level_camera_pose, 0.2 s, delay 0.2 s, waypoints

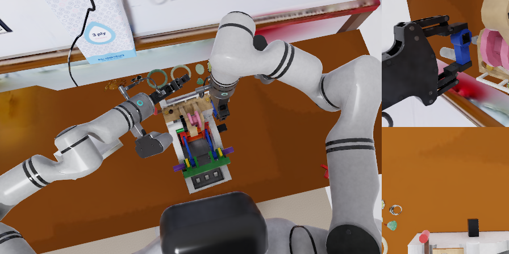R 67 732 244, 0 100 -1, 32 -1 -95, 43. L -22 703 306, 59 49 64, -62 79 -4, 18. Camera 975, 0 97 25, 100 0 0
R517683311500600499532499405043 L495676327559549564438579496018

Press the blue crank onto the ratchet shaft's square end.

R516683310500600499532499405000 L494676327559549564438579496018
